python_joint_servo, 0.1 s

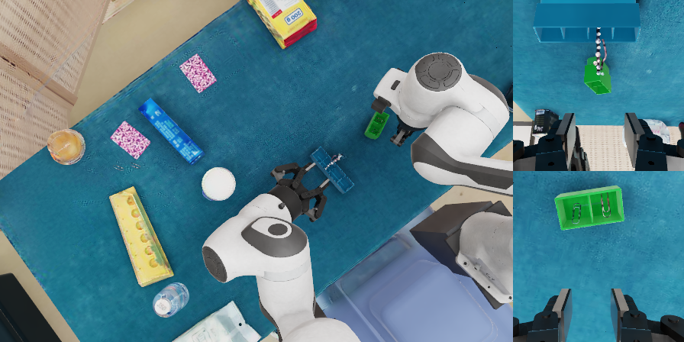R joints 28 -14 -20 -157 -10 134 -49, 340 -205 138, -16 -6 -99, 33 -94 0, 28. L joints -20 -12 7 -158 -78 132 -90, 368 33 184, 8 -78 -62, 99 10 -1, 36. Camera 362 183 1224, 8 -5 -100, -57 -82 -1
right.servo_j([0.484, -0.246, -0.355, -2.748, -0.169, 2.339, -0.850])
right.gripper.move(0.028)
left.servo_j([-0.348, -0.207, 0.127, -2.759, -1.365, 2.300, -1.569])
left.gripper.move(0.036)

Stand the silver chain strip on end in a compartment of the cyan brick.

right.servo_j([0.484, -0.246, -0.355, -2.749, -0.170, 2.340, -0.851])
left.servo_j([-0.349, -0.201, 0.127, -2.753, -1.367, 2.299, -1.566])
